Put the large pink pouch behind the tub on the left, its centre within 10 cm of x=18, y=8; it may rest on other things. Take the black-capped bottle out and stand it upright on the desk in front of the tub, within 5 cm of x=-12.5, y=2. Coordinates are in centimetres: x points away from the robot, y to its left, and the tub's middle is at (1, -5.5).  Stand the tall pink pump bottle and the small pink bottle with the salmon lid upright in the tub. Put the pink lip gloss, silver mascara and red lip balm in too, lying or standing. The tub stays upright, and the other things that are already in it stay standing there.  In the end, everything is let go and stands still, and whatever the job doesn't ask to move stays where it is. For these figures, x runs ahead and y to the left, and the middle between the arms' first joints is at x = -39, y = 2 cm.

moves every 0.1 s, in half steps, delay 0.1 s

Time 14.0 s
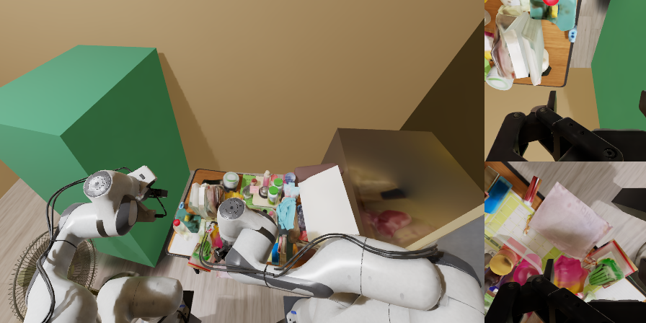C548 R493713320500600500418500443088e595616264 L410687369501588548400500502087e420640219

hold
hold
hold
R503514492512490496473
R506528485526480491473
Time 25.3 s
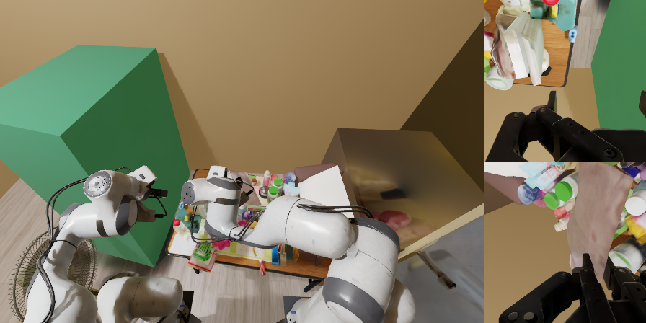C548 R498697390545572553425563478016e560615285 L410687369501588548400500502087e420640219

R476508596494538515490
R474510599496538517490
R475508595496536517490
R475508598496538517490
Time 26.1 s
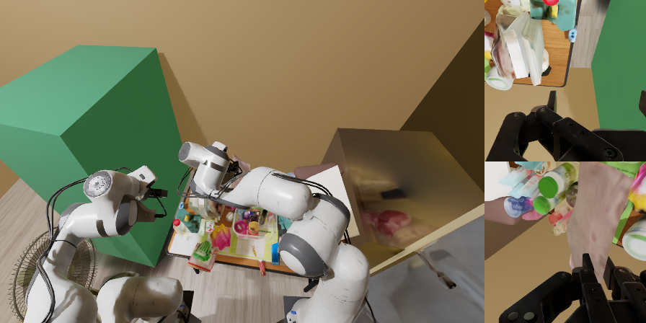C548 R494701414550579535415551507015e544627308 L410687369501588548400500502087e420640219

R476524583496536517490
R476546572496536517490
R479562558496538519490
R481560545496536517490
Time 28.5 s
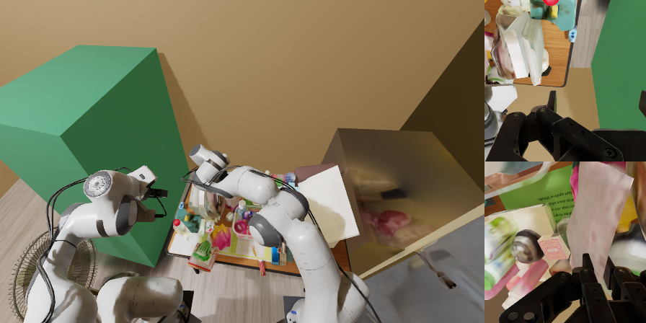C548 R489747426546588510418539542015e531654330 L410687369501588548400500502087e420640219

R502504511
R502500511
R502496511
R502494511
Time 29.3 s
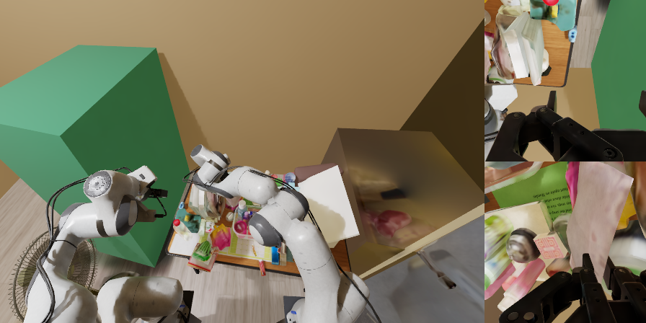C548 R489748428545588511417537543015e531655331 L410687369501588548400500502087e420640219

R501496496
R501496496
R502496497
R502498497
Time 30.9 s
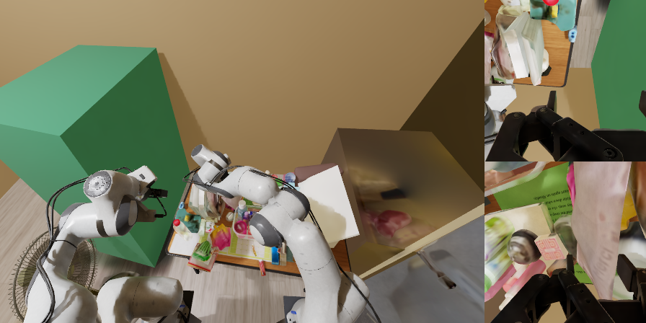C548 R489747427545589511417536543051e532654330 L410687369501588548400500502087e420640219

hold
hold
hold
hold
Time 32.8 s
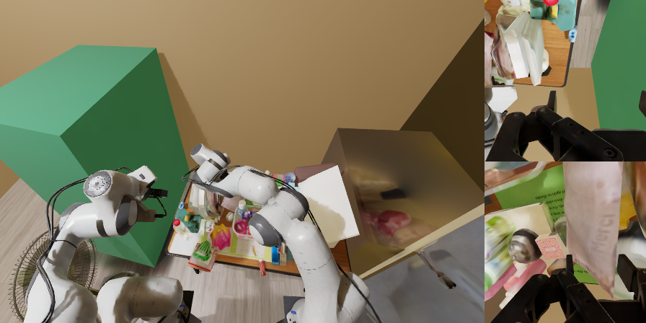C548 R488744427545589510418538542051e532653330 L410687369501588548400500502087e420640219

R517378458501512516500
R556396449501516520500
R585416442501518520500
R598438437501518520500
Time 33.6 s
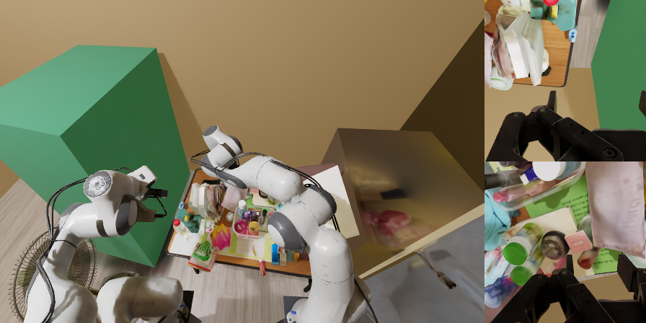C548 R499722419531595504418525552051e546633319 L410687369501588548400500502087e420640219

R566492431506518516500
R570494425505518518500
R572500419506520519500
R578504410505524521500
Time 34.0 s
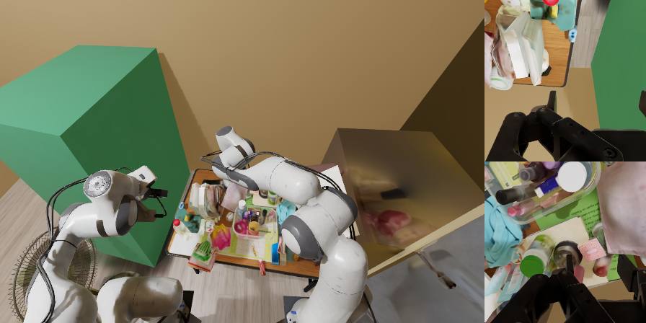C548 R507720411523597501420518557051e553625311 L410687369501588548400500502087e420640219

R567504425506520516500
R571504423507520517500
R574504420506522519500
R579506412507524522500
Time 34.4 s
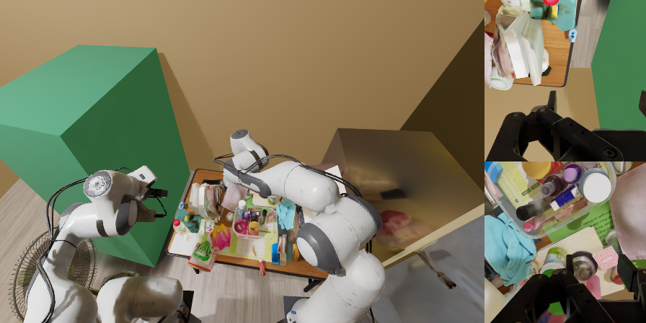C548 R515720403515599499424512564051e560619302 L410687369501588548400500502087e420640219

R568506428505520518500
R567518425506518516500
R566534424506516516500
R567546422506516516500
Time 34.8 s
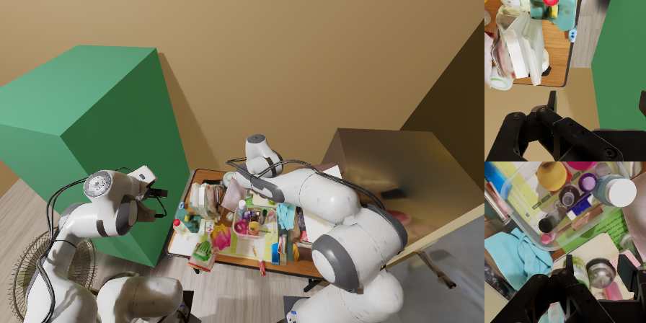C548 R522721395507600499429506570051e566615292 L410687369501588548400500502087e420640219

R556540434505512513500
R545544446506508509500
R532544459505504506500
R524546466507504505500
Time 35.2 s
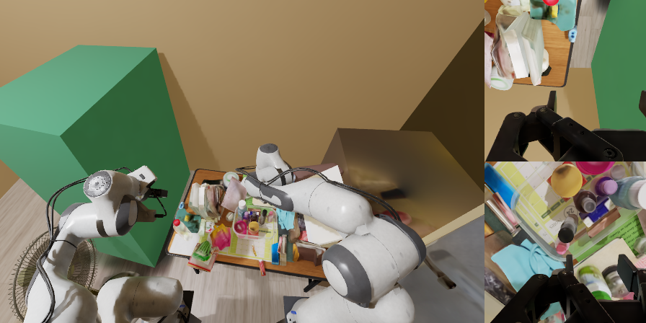C548 R528726388503600499432503573051e569614287 L410687369501588548400500502087e420640219

R522546472505504503500
R522540476505504503500
R521534478505504503500
R518528481
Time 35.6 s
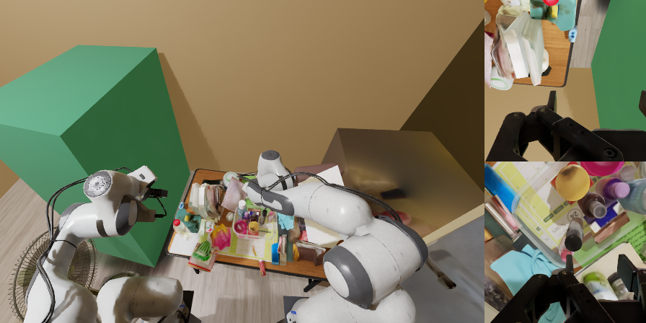C548 R529732386502600499432502573051e570614286 L410687369501588548400500502087e420640219

R518528481
R520526482
R519528484
R518524485
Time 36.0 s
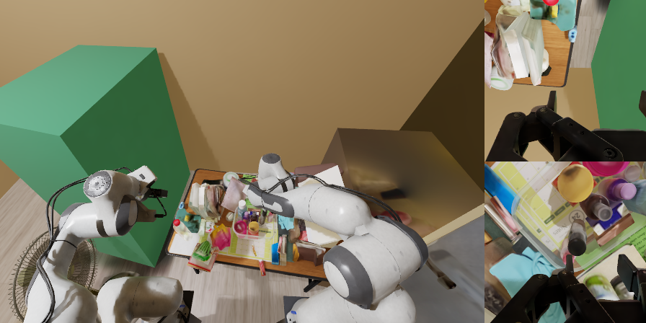C548 R530734385502600500432501574051e570614286 L410687369501588548400500502087e420640219

R516518487
R515514489
R514512490
R514512490
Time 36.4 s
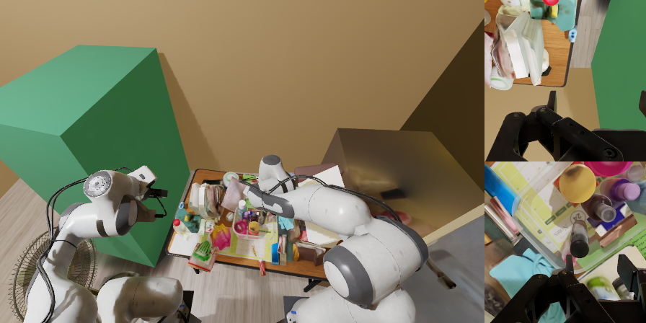C548 R530735385502600500432501574051e570614286 L410687369501588548400500502087e420640219

R514512490
R512510489
R510504490
R506498492
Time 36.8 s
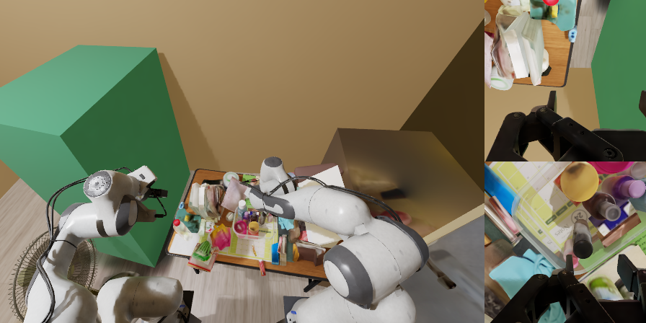C548 R531737384501600501433500574051e570614286 L410687369501588548400500502087e420640219

R502494494
R500494497
R500496500
hold
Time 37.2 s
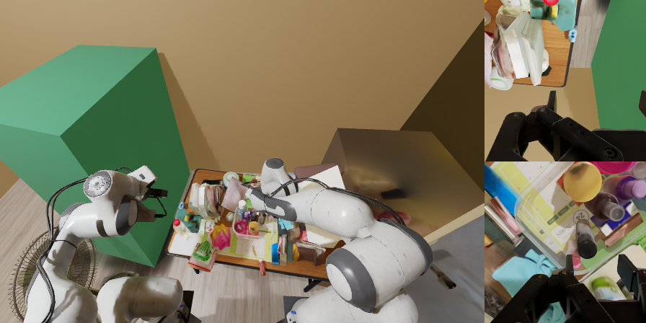C548 R532736383500600502433499574051e571613285 L410687369501588548400500502087e420640219

hold
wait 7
R500528497
R502552494
R501550496
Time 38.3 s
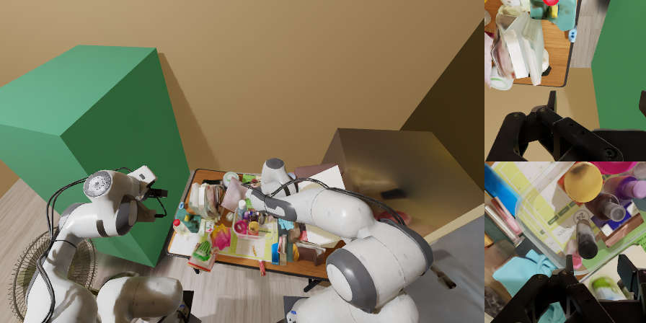C548 R532738383501600501433500574051e570614286 L410687369501588548400500502087e420640219

R500556497
R497552500
R498548503
R498536503
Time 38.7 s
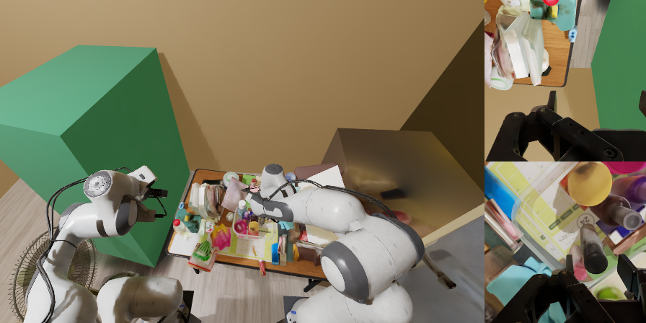C548 R532746382501600501433500574051e569614289 L410687369501588548400500502087e420640219

R498530503
R498524503
R498522503
R498522503
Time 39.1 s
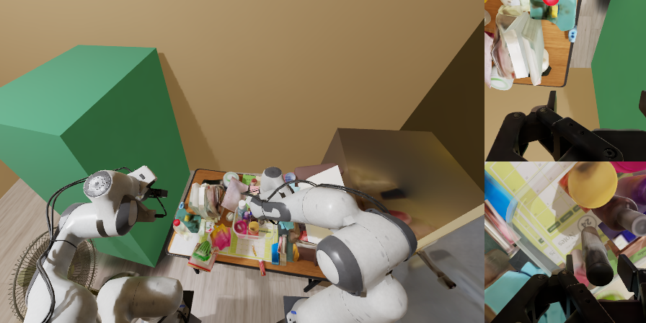C548 R532750382501600500433500574051e568615292 L410687369501588548400500502087e420640219

R498522503
R498522503
R497522500
R497516500
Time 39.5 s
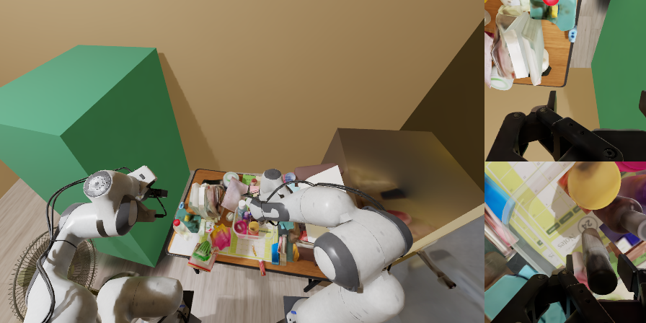C548 R532754382501600500433500574051e567616294 L410687369501588548400500502087e420640219

R499510502
R498504503
R498500503
R498500503
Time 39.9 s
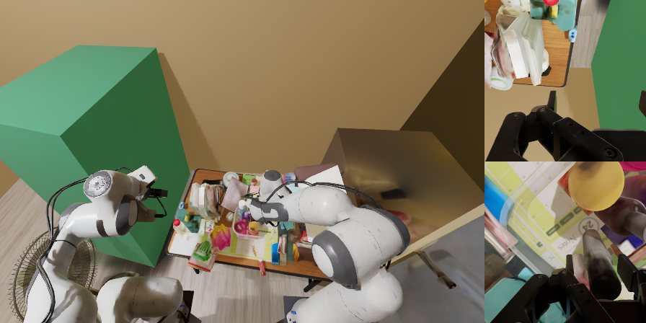C548 R532755382501600501433500574051e566616295 L410687369501588548400500502087e420640219

R498500503
hold
hold
hold
hold
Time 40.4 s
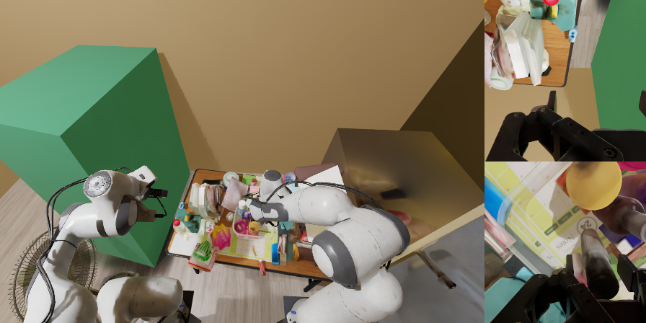C548 R532755382501600501433500574051e566616295 L410687369501588548400500502087e420640219

R498500499500500500460
R498500499500500500460
R498500499500500500460
R498500499500500500462
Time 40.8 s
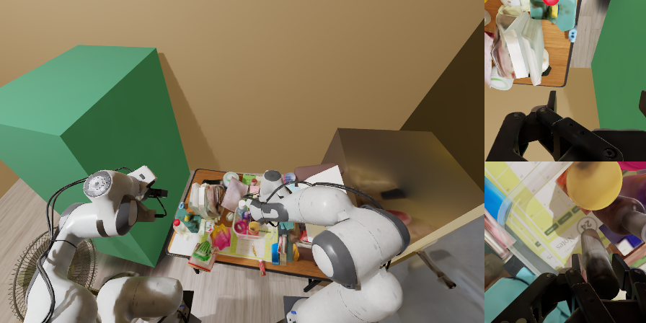C548 R532755382501600501433499574030e566616295 L410687369501588548400500502087e420640219

R498500499500500500471
R500500497497500500471
R500500497497500500471
R500452497
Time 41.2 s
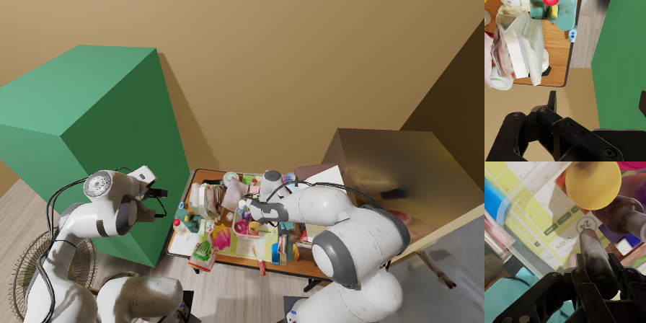C548 R532755383500600501434499575029e567616294 L410687369501588548400500502087e420640219

R500402497
R500356497
R498320499
R499356494
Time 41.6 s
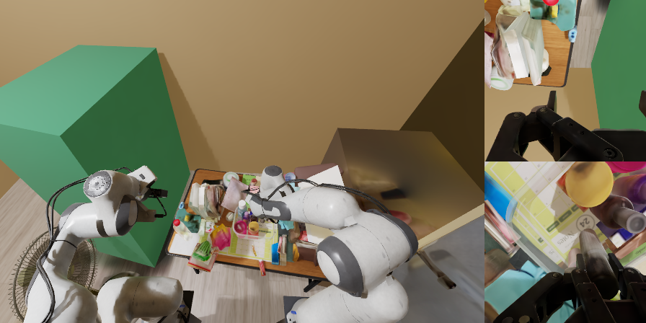C548 R532742383501600500434500575029e569614288 L410687369501588548400500502087e420640219

R497366466
R492378438
R478402421
R465420411
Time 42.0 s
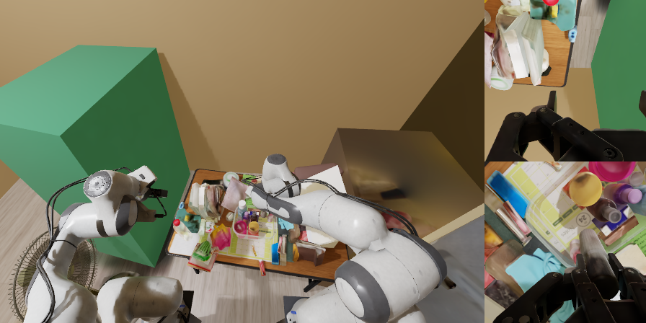C548 R530725378500600500433500574029e574613276 L410687369501588548400500502087e420640219

R455442407
R469464426
R464484430
R458496434
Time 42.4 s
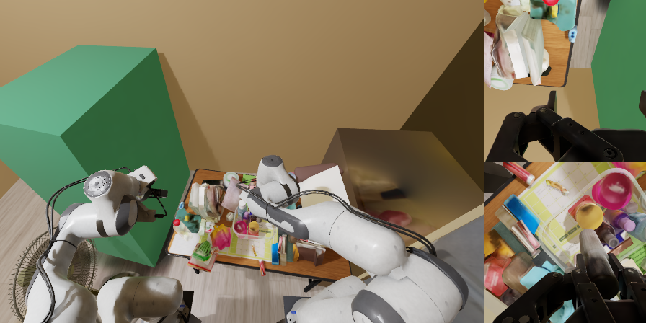C548 R523718367499600500432499573029e578613267 L410687369501588548400500502087e420640219

R446504428
R455502439
R452500439
R449500440504504498490
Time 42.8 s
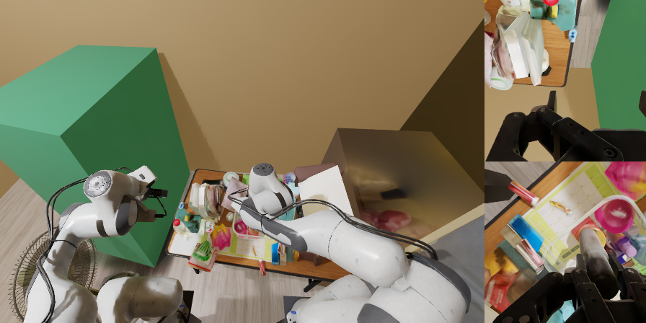C548 R515720358500600499432501573029e578613264 L410687369501588548400500502087e420640219

R441502434504504498490
R452500447504504498490
R453516452504506501490
R455532456504506501490
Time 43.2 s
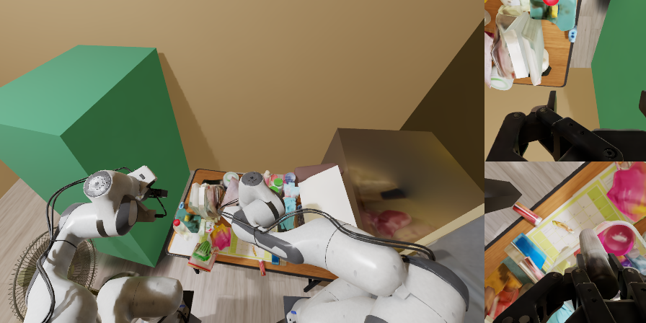C548 R507722349501600499431501573029e578613263 L410687369501588548400500502087e420640219

R452546454504506501490
R464538465
R475554480
R485568494
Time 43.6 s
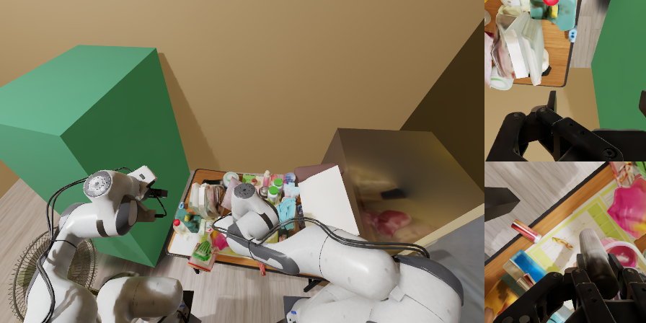C548 R501728343500600500432500573029e577613264 L410687369501588548400500502087e420640219

R490586500
R492576501
R493574503
R492566504
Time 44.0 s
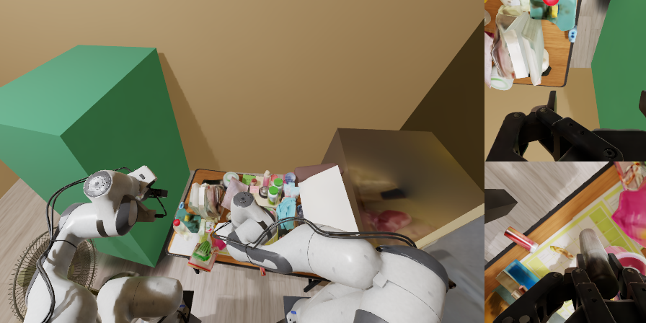C548 R501740343500600500432500574029e573613269 L410687369501588548400500502087e420640219

R493560507
R494554505
R495544507
R497534508
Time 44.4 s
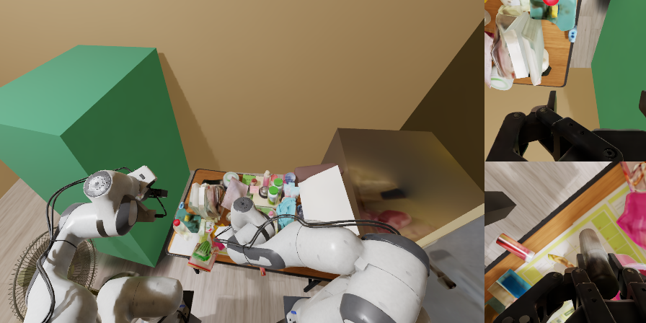C548 R500748343499600499433500574029e569613274 L410687369501588548400500502087e420640219

R497528508
R499522509
R499520509
R499520509505500496490
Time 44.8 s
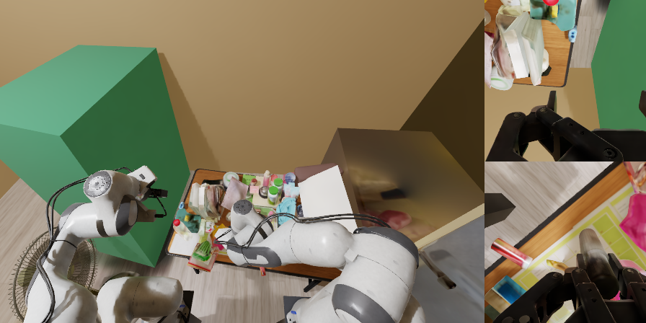C548 R500753343499600499433500574029e566613278 L410687369501588548400500502087e420640219

R501520508505500496490
R501518508505500496490
R501512508
R500506510505500496490
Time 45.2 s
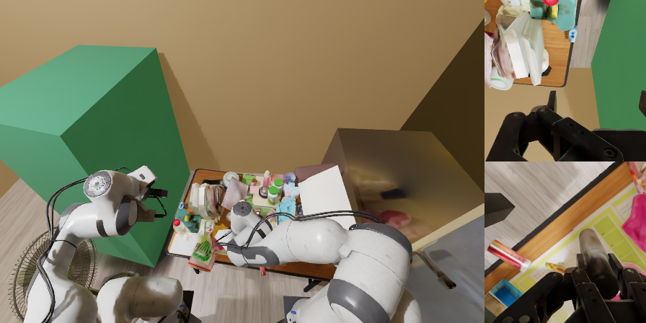C548 R500755343499600499433500574029e565613280 L410687369501588548400500502087e420640219

R501502508
R501502508
R501502508
R501502508
R501502508
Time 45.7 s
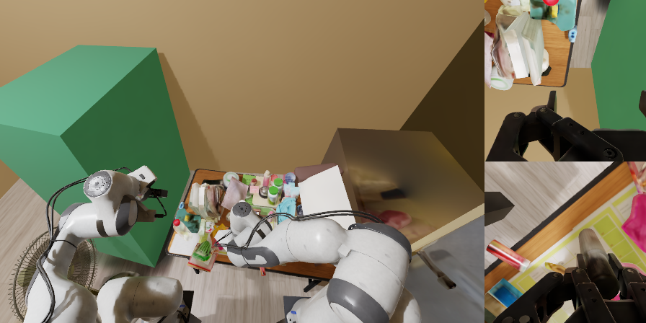C548 R500755343500600500433500574029e565613280 L410687369501588548400500502087e420640219

R501502508
R503502507
R502502504
hold
